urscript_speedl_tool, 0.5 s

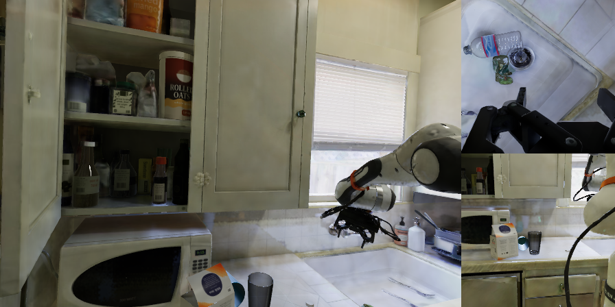R 524 370 946, -4 95 32, -79 -22 57, 88. Camera 746, 0 1 100, 100 -4 0

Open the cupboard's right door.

speedl(in_tool([0.092, 0.098, -0.179, -0.16, -0.06, 0.10]), a=5)
rq_move(1)
